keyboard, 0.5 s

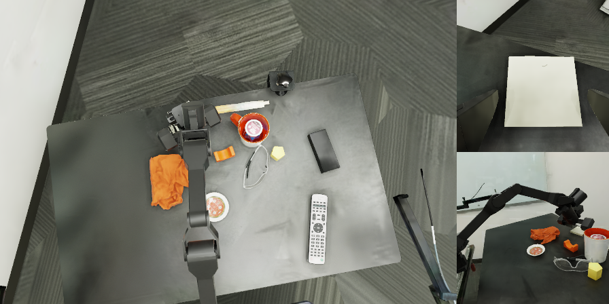R -145 1181 299, -29 79 54, 87 -1 49, 86. Camera 1211, -1 99 17, 100 1 0

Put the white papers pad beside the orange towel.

> a2 f6 w5
